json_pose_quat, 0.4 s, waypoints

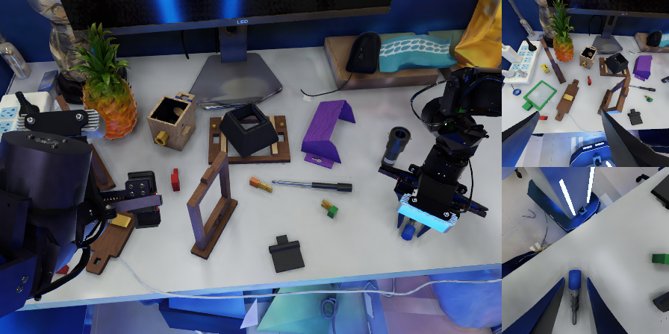R 316 -355 19, -33 34 -88, 71 70 0, 31. L 371 99 213, 75 -12 -66, -15 -99 1, 88. Camera 71 -12 607, 59 -15 -80, -25 -97 0
{"right": {"position": [0.316, -0.355, 0.019], "rotation": [0.226, -0.376, -0.894, -0.095], "gripper": 0.031}, "left": {"position": [0.371, 0.099, 0.213], "rotation": [0.036, 0.908, -0.064, 0.413], "gripper": 0.088}}

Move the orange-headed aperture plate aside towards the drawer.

{"right": {"position": [0.340, -0.337, 0.045], "rotation": [0.199, -0.459, -0.863, -0.065]}}
